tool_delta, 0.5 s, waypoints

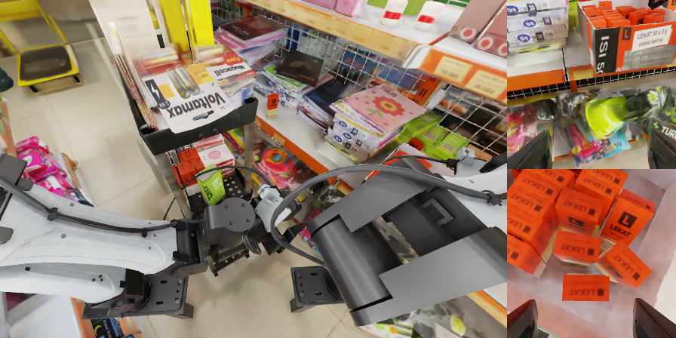R 424 401 230, 28 83 48, 92 -8 -38, 61. L 101 415 210, 84 26 47, 49 1 -87, 65. Camera 546, 3 78 62, 100 -3 0

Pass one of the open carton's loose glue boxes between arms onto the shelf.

R510505505499497499501 L499500500500500500501
